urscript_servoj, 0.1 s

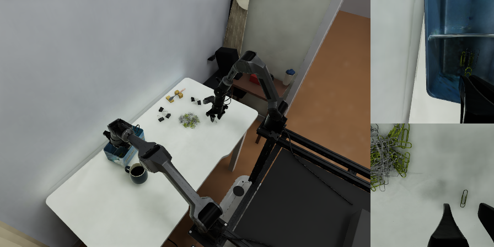R joints -1 130 -53 11 17 12, 312 -290 35, 1 5 -100, -41 -91 -5, 42. L joints -6 156 -140 2 58 71, 592 231 118, 32 -3 -95, -93 -19 -31, 5. Camera -98 575 1120, 38 -51 -77, -80 -60 0
servoj([-0.0153, 2.2764, -0.9221, 0.1895, 0.3012, 0.2171]) # right
rq_move(147) # right
servoj([-0.1060, 2.7185, -2.4484, 0.0328, 1.0110, 1.2420]) # left
rq_move(241) # left

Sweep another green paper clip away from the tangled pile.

rq_move(148) # right
servoj([-0.1008, 2.7015, -2.4237, 0.0249, 0.9902, 1.2500]) # left
rq_move(255) # left
